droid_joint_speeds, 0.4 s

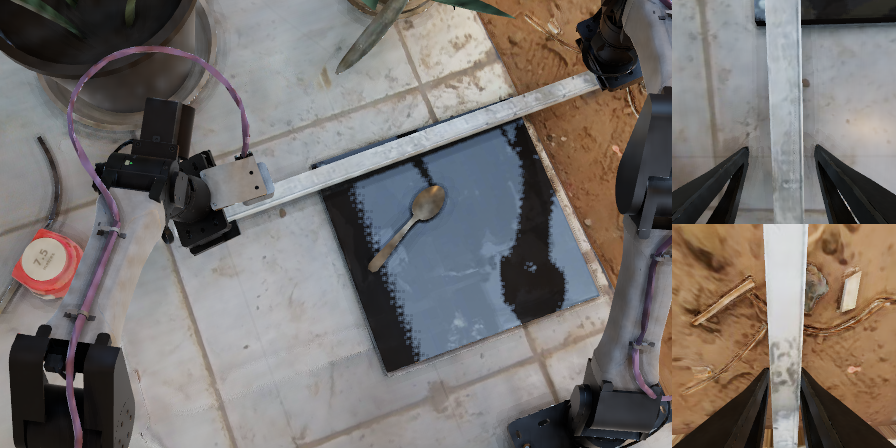R joints -25 140 115 -63 9 64, 422 -533 13, -4 -16 -99, -100 -2 4, 29. L joints -28 137 111 -53 17 60, 420 29 28, 1 -33 -94, -100 -1 -1, 65. Camera 94 -8 1103, 23 -9 -97, -35 -94 0

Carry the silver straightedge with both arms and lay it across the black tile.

[0.00, 0.00, 0.00, 0.00, 0.00, 0.00, 1.00, 0.00, 0.00, 0.01, -0.01, 0.01, 0.00, 0.26]
